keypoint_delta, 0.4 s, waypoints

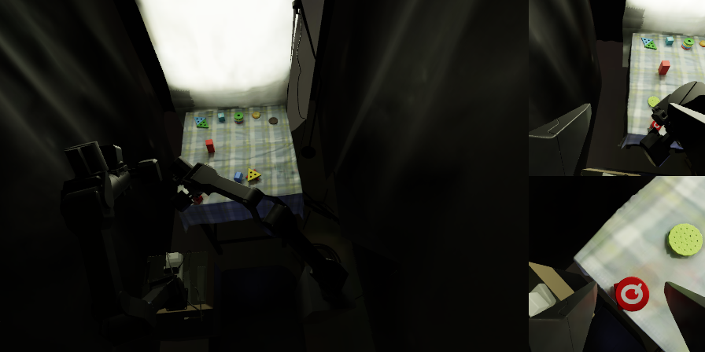R -289 864 482, -38 87 32, 65 1 76, 56. L -377 583 396, -15 64 76, 98 1 19, 65. Camera 933, -2 84 54, 100 3 0

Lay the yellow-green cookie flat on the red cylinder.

R557436497504500512504500500 L501500500504500501495500500
